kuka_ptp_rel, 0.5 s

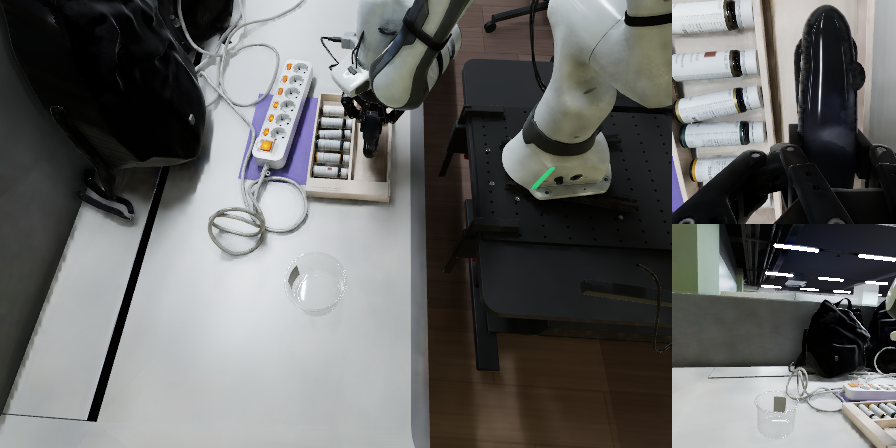R joints 33 9 -37 -161 26 167 -115, 356 -69 79, 0 -1 -100, -100 9 0, 37. Camera 383 585 875, 4 -45 -89, -100 -7 -1

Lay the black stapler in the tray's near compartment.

PTP_REL {A1 -6.00, A2 5.23, A3 9.61, A4 2.40, A5 13.48, A6 1.76, A7 -9.05}
GRIP(0.4)
